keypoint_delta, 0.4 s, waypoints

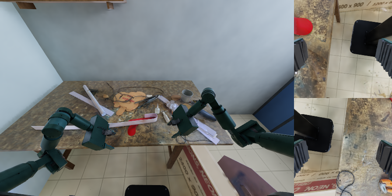R 159 570 339, -43 90 -3, -14 -4 99, 80. L -206 570 272, 42 91 6, 14 0 -99, 80. Base. Camera 775, 0 66 75, 100 0 0

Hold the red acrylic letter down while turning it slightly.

R500500500 L500500500500500500500499500 B519507500
